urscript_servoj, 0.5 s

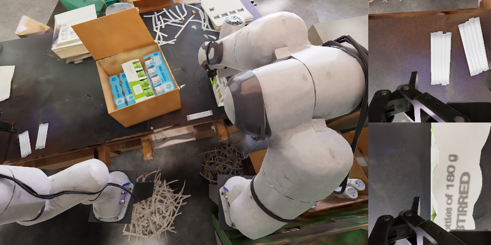R joints 30 23 -22 -118 10 140 -12, 587 -223 89, 1 -4 -100, -22 98 -4, 88. L joints 30 0 36 -133 0 133 53, 207 770 181, 0 0 -100, -21 98 0, 88. Camera 43 -70 825, 35 5 -94, 4 -100 -4
servoj([0.5219, 0.4083, -0.3861, -2.0587, 0.1779, 2.4391, -0.2079]) # right
rq_move(2) # right
servoj([0.5264, 0.0015, 0.6206, -2.3227, -0.0004, 2.3292, 0.9201]) # left
rq_move(0) # left

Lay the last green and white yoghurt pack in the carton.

servoj([0.4695, 0.4675, -0.3399, -2.0348, 0.2522, 2.4647, -0.2803]) # right
rq_move(116) # right
rq_move(1) # left
